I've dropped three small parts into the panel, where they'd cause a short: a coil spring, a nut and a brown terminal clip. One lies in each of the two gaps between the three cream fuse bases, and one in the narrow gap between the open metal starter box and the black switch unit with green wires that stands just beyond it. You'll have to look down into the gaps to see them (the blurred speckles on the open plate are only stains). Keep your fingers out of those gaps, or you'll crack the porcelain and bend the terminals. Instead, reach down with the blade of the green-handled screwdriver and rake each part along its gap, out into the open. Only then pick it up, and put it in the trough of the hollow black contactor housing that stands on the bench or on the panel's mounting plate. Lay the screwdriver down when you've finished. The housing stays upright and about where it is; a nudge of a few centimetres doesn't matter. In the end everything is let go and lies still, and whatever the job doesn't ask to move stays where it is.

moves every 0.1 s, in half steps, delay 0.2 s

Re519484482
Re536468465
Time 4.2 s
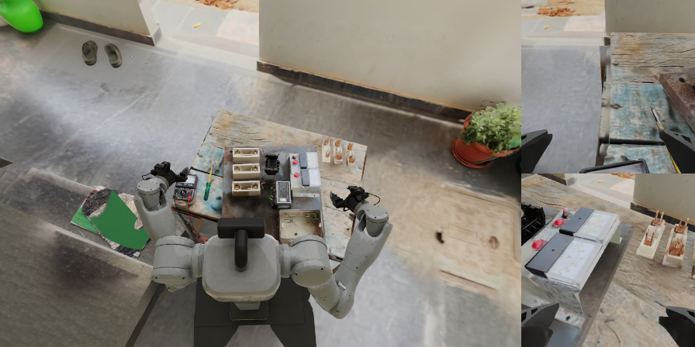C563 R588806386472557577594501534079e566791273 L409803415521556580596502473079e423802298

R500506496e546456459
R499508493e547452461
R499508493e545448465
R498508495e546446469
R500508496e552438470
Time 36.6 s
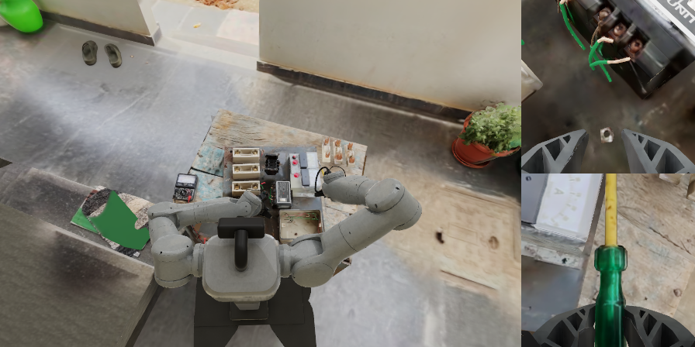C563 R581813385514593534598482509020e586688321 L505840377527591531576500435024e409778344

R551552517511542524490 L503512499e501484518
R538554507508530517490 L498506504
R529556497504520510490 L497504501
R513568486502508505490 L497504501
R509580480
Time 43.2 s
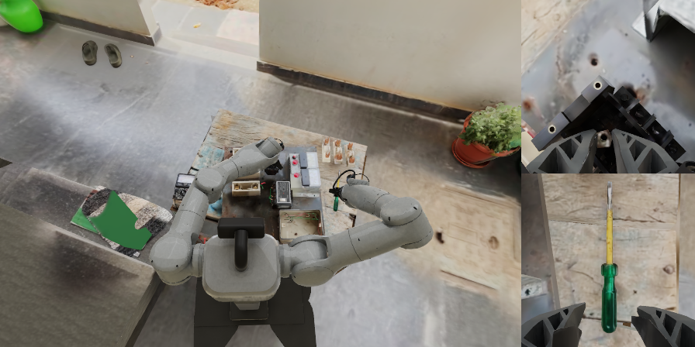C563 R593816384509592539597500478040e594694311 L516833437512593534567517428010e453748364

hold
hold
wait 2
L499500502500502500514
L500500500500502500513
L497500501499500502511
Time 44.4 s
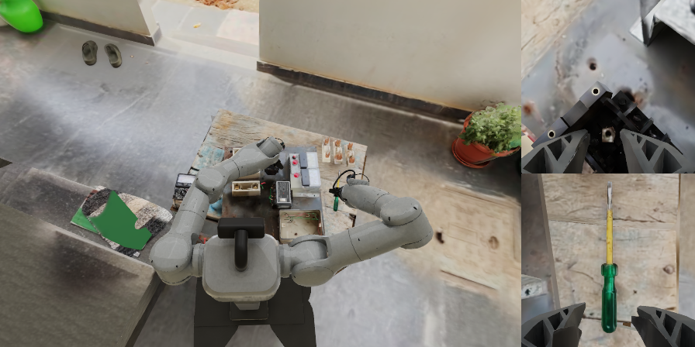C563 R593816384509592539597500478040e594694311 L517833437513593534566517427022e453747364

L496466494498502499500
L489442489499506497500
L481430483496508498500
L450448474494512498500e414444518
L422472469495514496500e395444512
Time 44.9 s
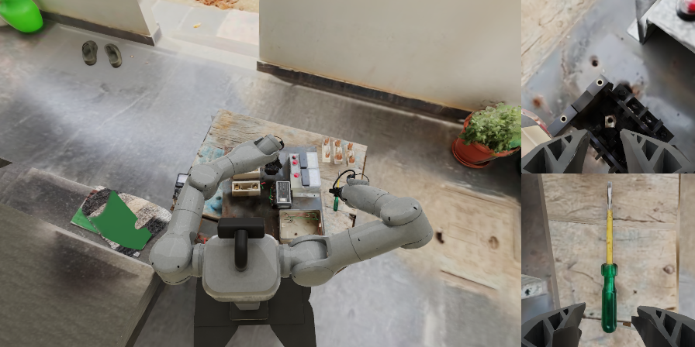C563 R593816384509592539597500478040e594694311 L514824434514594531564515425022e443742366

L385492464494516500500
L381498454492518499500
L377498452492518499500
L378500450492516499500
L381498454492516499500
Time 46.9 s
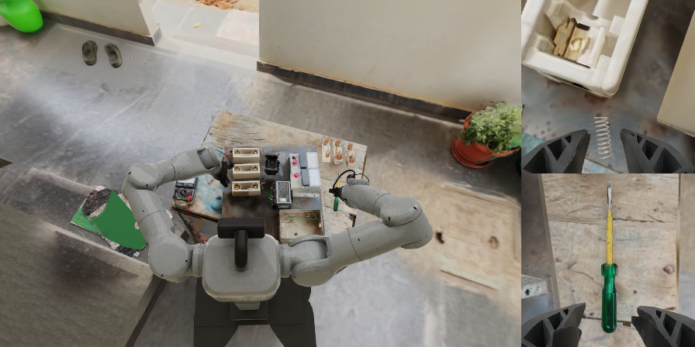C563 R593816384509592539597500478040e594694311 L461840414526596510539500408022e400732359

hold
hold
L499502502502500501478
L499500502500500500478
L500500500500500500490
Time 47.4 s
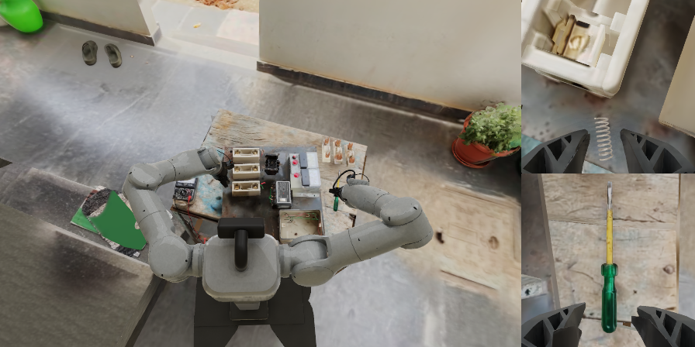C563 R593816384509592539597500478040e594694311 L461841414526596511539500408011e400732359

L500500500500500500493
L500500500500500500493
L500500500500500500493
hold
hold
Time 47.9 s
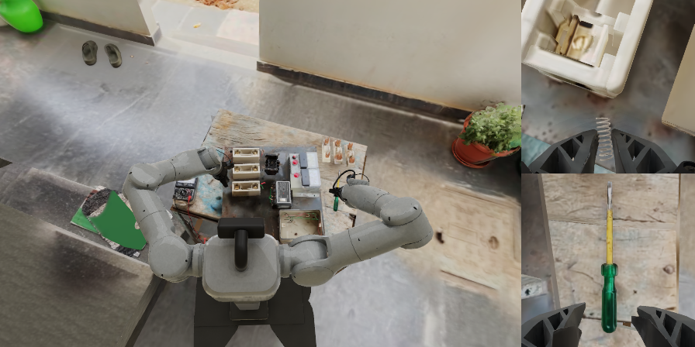C563 R593816384509592539597500478040e594694311 L461841414526596511539500408008e399731359

L496482498500498500493
L494464498500496500493
L491424501501490498493
L489396500501486498493
L506402507503482497493
L527424509503480497493
L567458515502470496493
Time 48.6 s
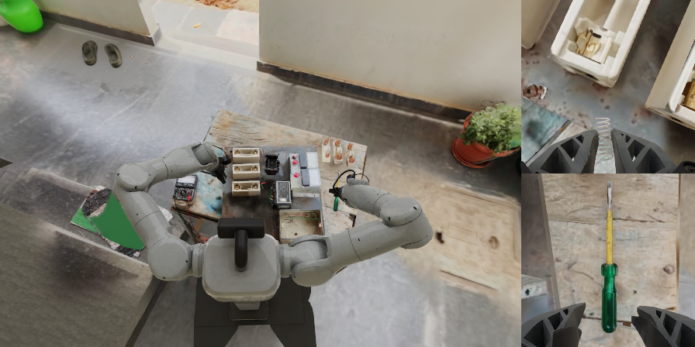C563 R593816384509592539597500478040e594694311 L459824413525596513548499412008e396727357

L598480526502458494493
L627496523501452492493
L632500527501448492493
L637500530500448494493e616522545
L635500531500448494493e628524537
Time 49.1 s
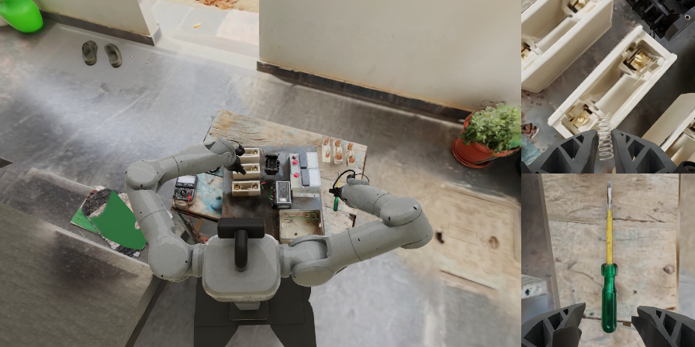C563 R593816384509592539597500478040e594694311 L483819419522595523578497438008e408731362

L626498531502450494493
L618500528500450494493
L586510523500464496493
L555520519501474498493
L522542520500482500493
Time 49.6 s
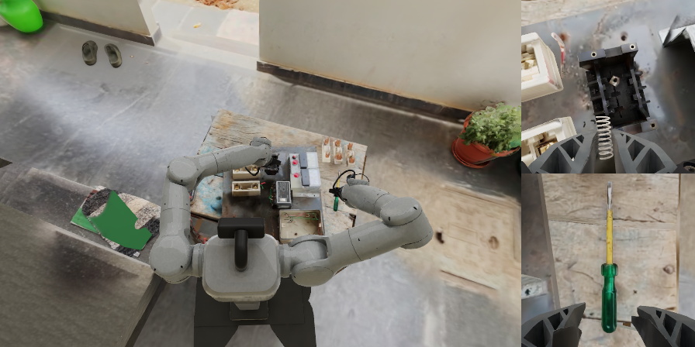C563 R593816384509592539597500478040e594694311 L514819425515594532596493475008e435738367

L516558513499488497493e538550488
L502556512500492500493e524546489
L504546502
L504522502
L497508501
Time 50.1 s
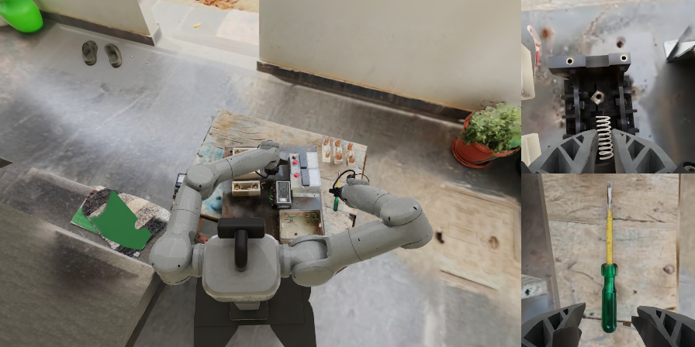C563 R593816384509592539597500478040e594694311 L517831429512593533599492484008e446745366

hold
hold
L500500500500498500519
L500500500500498500519
L500500500500500500515
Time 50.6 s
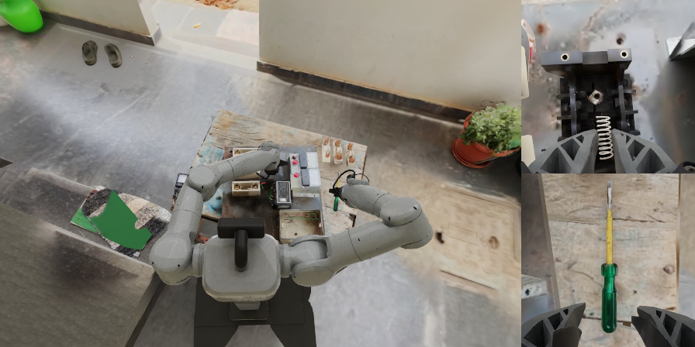C563 R593816384509592539597500478040e594694311 L517832429512593533599493485011e447747365

hold
hold
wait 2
L499480497496494498500
L499462493494490498500
L481448499492482494500
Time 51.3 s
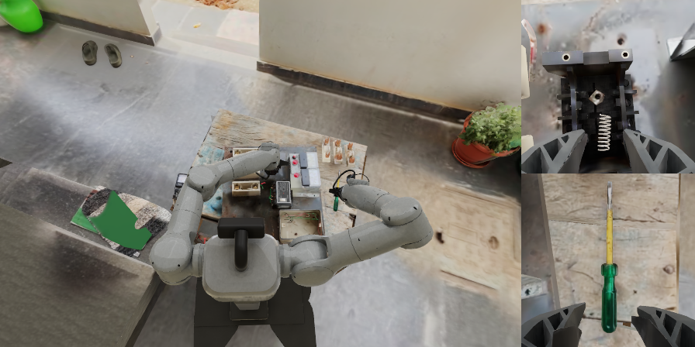C563 R593816384509592539597500478040e594694311 L517831428512594532599492487026e445746366

L464448498488476493500
L423466509482464490500
L395484512479458487500
L367496517477452488500e405528493
L366500513475450487500e411536484
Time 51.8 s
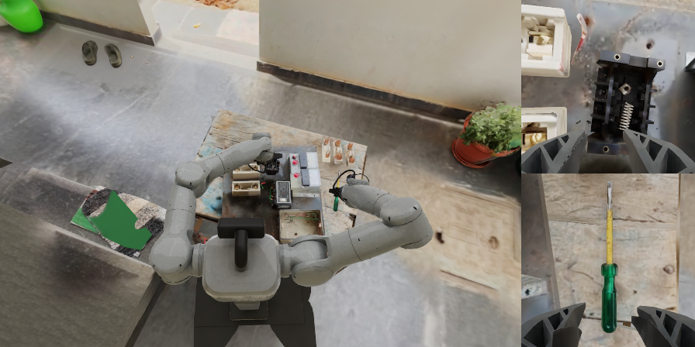C563 R593816384509592539597500478040e594694311 L503822429512597522598485514026e434744366

L369502512474450485500
L365500512474450485500
L368500514475452487500
L376502515477454488500e458526480
L417514511484466491500e483532484
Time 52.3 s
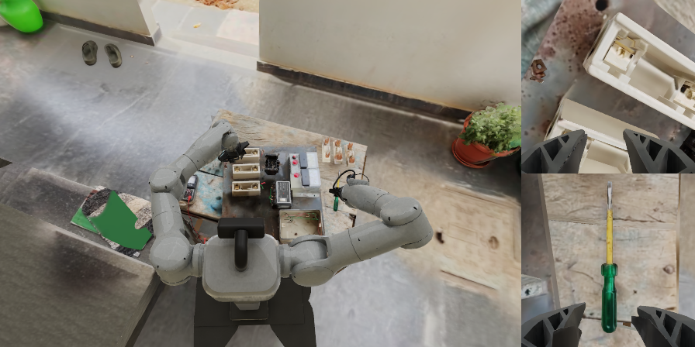C563 R593816384509592539597500478040e594694311 L469822431517598505580483557026e416749363

L452526506488476493500
L483546499493488497500
L496562498494492498500
L504568495496494498500
L503562497496494500500e534534497
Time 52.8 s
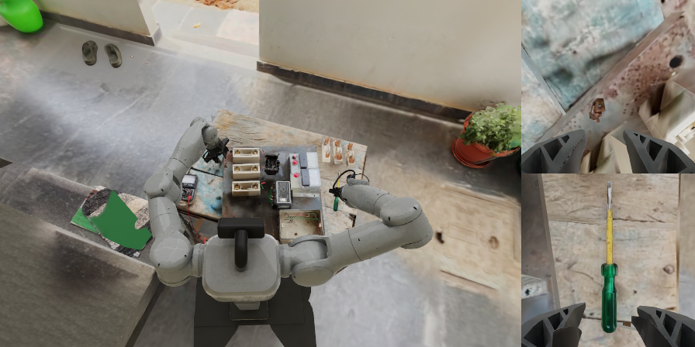C563 R593816384509592539597500478040e594694311 L457830433522598500567485573026e414754361

L501540498e528528496
L509522495
L501512498
L500512500
L500508500
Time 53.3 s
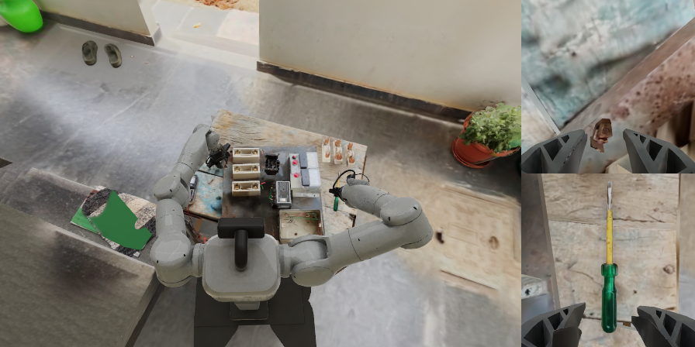C563 R593816384509592539597500478040e594694311 L458839433522598499565486575026e419759361

L500504500
hold
hold
L498502499500500500474
L499502497500500500474
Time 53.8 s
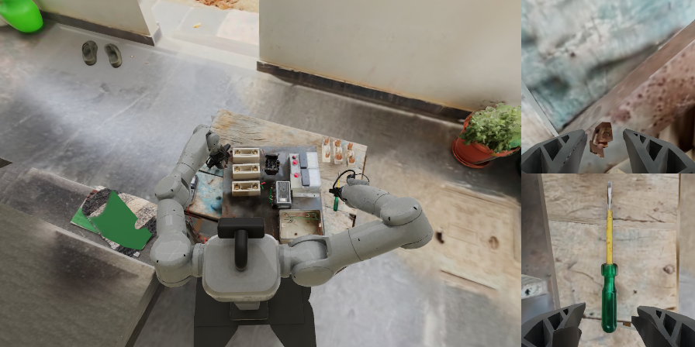C563 R593816384509592539597500478040e594694311 L458840433522598499565486575026e420759361

L499500497500500500487
L498500499500500500491
L498500499500500500491
L498500499500500500491
hold
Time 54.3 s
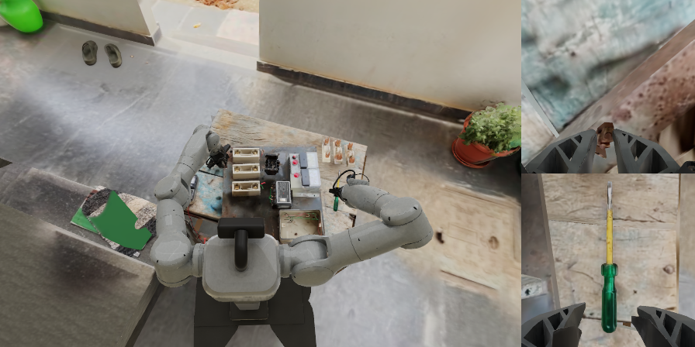C563 R593816384509592539597500478040e594694311 L458840433522598499565486575011e418759360

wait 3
L498484499
L496466500501496498491
L494432504503494499491
L494406504503494499491
L515412506506492496491
L532432507506490496491
L571464502506484496491
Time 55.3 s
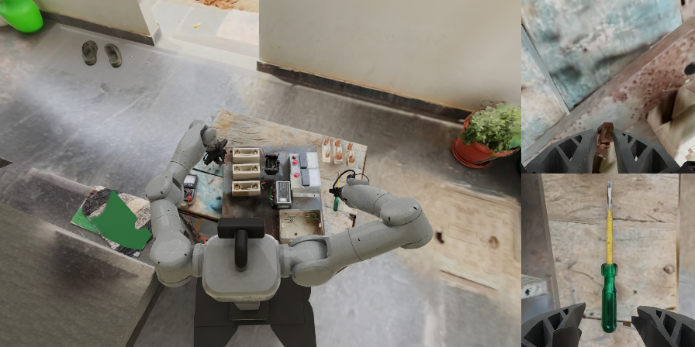C563 R593816384509592539597500478040e594694311 L457825433523597502560485579011e414757360

L602484504509478495491
L628496500509478495491e554526506
L631500499509476495491e565526506
L640498498508474492491
L635498499509474495491
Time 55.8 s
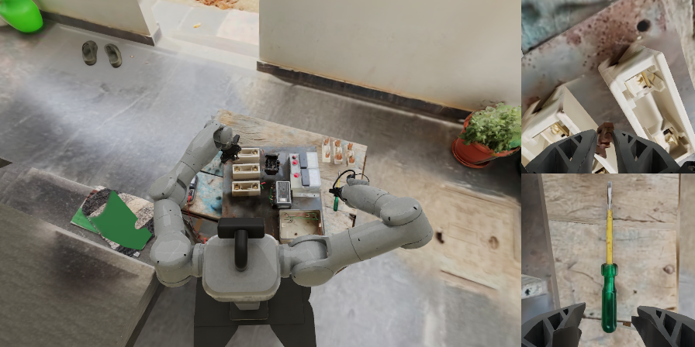C563 R593816384509592539597500478040e594694311 L481821434524596513541478588011e421758361

L628500500509476495491
L618502498506476496491
L586514502503480497491
L562524502503488497491
L529546508503490499491
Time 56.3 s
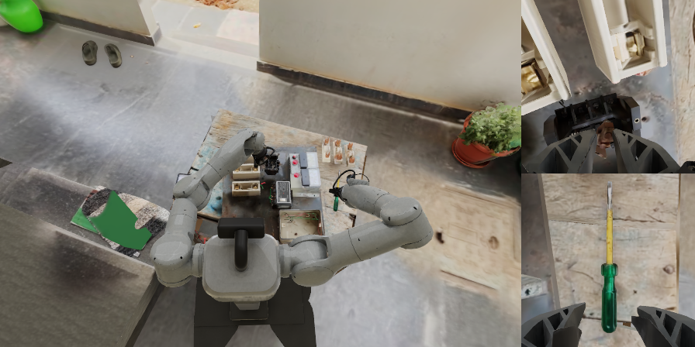C563 R593816384509592539597500478040e594694311 L511821434524594524520471593011e438761361

L518558508503494499491
L507554505
L504542502
L501520503
L502506501
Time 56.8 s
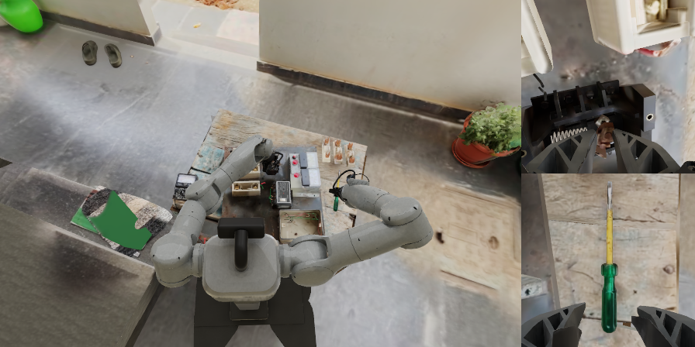C563 R593816384509592539597500478040e594694311 L515833436524593527516469594011e447763359

hold
L504498502
L504498502
L502496501
hold
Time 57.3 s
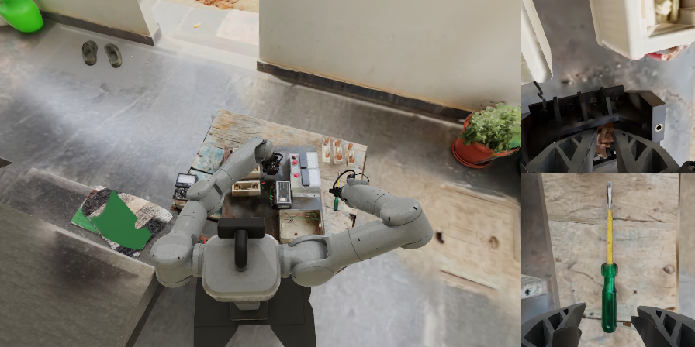C563 R593816384509592539597500478040e594694311 L515834436524593527515469594011e448764359

hold
hold
hold
L500500500500498500514
L500500500500498500507
hold
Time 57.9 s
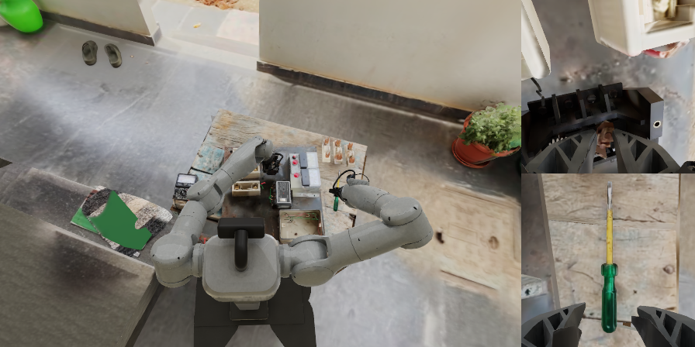C563 R593816384509592539597500478040e594694311 L515833436524593527515469594012e448764359

hold
hold
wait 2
L500484500
L500468500
L498444499
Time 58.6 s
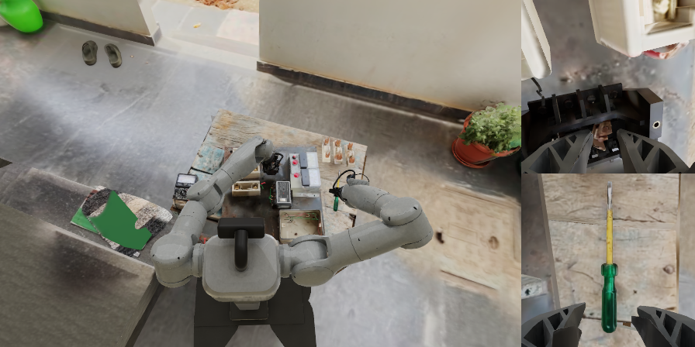C563 R593816384509592539597500478040e594694311 L516833436524593527515469594017e447763359

L496430498
L493416495
L489412491
L490428493
L493448495
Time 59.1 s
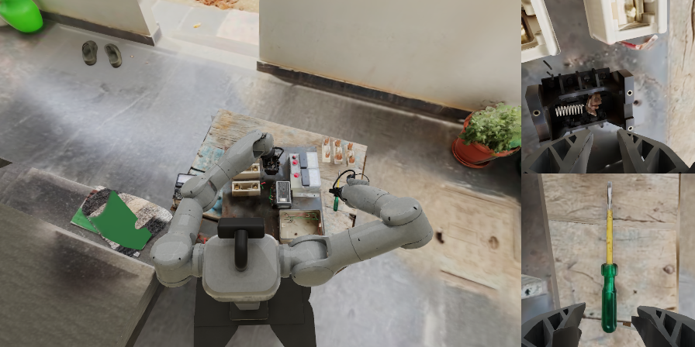C563 R593816384509592539597500478040e594694311 L514816434524593527514469594017e443760361

L497474497
L498490499
hold
hold
hold
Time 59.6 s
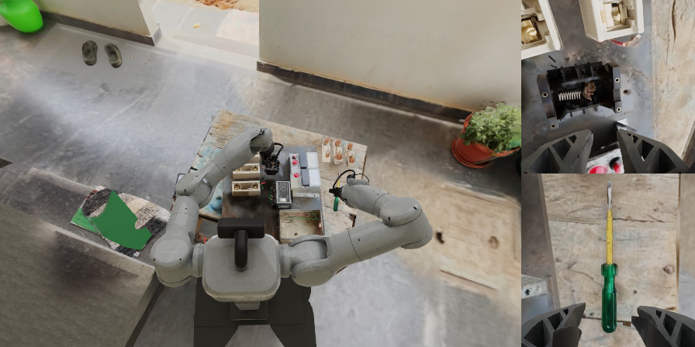C563 R593816384509592539597500478040e594694311 L514809433524593528515468594017e439757363

hold
hold
hold
hold
hold
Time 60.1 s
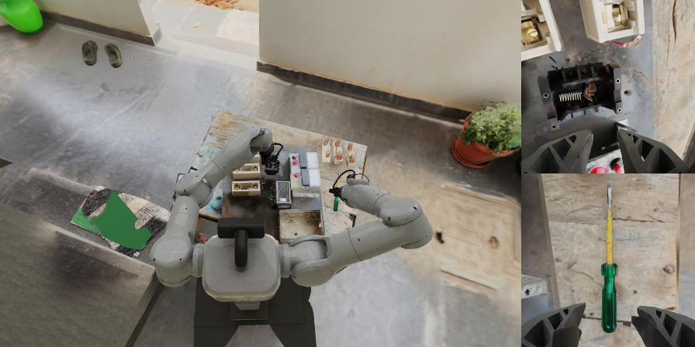C563 R593816384509592539597500478040e594694311 L513809433524593527515469594017e439757363

hold
hold
hold
hold
hold
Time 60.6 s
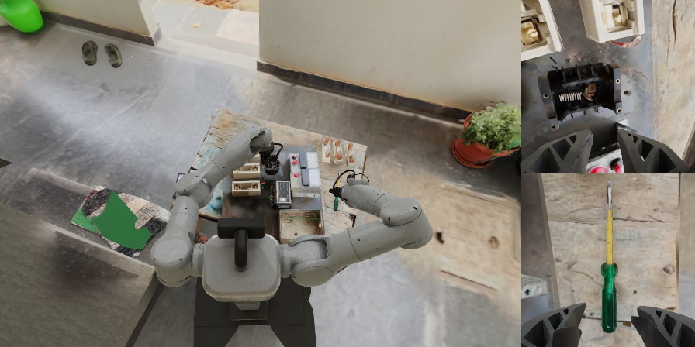C563 R593816384509592539597500478040e594694311 L513809433524593527515469594017e439757363

done
